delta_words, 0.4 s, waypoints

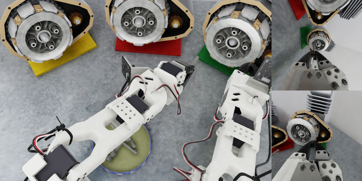R 239 436 249, 42 33 85, 89 3 -46, 0. L 109 420 252, 67 30 68, 3 -92 39, 4. Camera 567, 1 91 42, 100 -1 0

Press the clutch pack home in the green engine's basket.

R right 8 down 6 away 16 L left 50 down 20 near 50 tipaway 12 cw 16 tipleft 36 close 4
